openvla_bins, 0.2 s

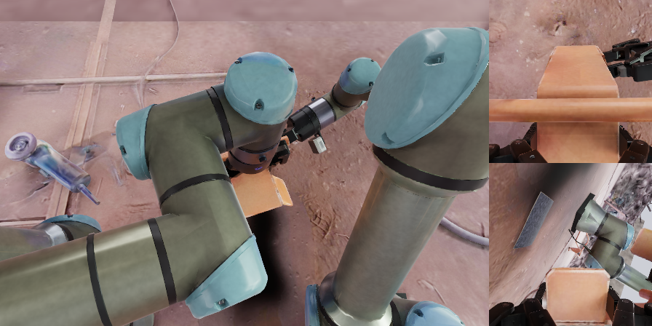R 31 -25 728, -85 53 -7, 14 9 -99, 63. L 7 22 585, -2 33 95, 96 -27 12, 81. Camera 766, -1 -40 -92

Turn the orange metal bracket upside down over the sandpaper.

128 127 131 143 126 126 67 128 135 133 136 126 132 118
